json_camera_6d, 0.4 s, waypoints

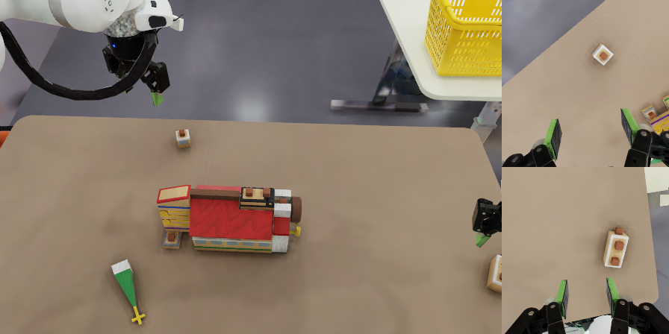R 434 134 728, -2 63 78, 95 25 -18, 51. L -233 -156 890, -1 63 78, 87 39 -30, 76. Camera 778, 0 -62 -78
{"right": {"position": [0.434, 0.134, 0.728], "rotation": [0.306, -0.736, 0.604, 0.952, 0.251, -0.177], "gripper": 0.051}, "left": {"position": [-0.233, -0.156, 0.890], "rotation": [0.495, -0.676, 0.546, 0.869, 0.389, -0.305], "gripper": 0.076}}

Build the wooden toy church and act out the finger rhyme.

{"right": {"position": [0.486, 0.170, 0.759], "rotation": [0.452, -0.692, 0.562, 0.892, 0.355, -0.280], "gripper": 0.052}, "left": {"position": [-0.233, -0.156, 0.891], "rotation": [0.495, -0.676, 0.546, 0.869, 0.389, -0.306], "gripper": 0.075}}
